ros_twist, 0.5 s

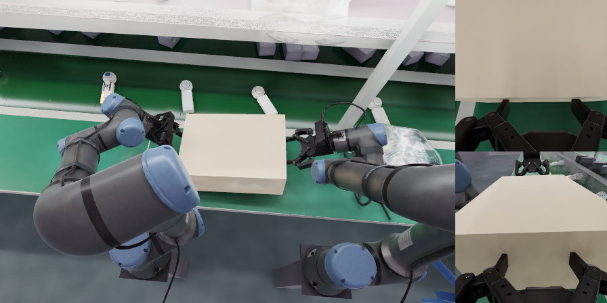R 377 -146 150, 0 86 -52, 100 0 -1, 88. L 378 232 113, 0 -60 -80, -100 0 0, 88. Camera -91 40 1015, 46 2 -89, 8 -100 2

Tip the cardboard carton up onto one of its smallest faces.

right_twist: {linear: {x: -0.001, y: 0.027, z: 0.054}, angular: {x: -0.03, y: 0.00, z: 0.00}}
right_gripper: {position: 0.088}
left_twist: {linear: {x: 0.000, y: 0.018, z: -0.004}, angular: {x: -0.12, y: 0.00, z: 0.00}}
left_gripper: {position: 0.088}
